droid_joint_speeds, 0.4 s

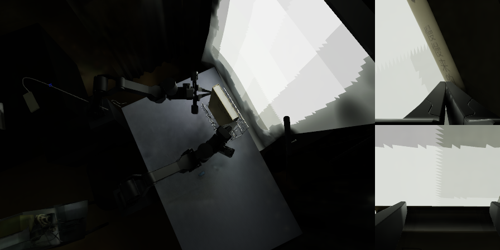R joints 2 106 73 34 -16 90, 565 -177 283, 95 32 1, 1 0 -100, 69. L joints -23 117 78 47 4 25, 555 4 263, 88 -45 12, -36 -83 -42, 0. Camera 293 -323 1193, 11 24 -96, 91 -42 -1

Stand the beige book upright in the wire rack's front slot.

[0.00, 0.07, -0.15, 0.25, 0.01, -0.01, 0.20, 0.00, 0.09, -0.10, 0.20, 0.00, -0.01, 1.00]
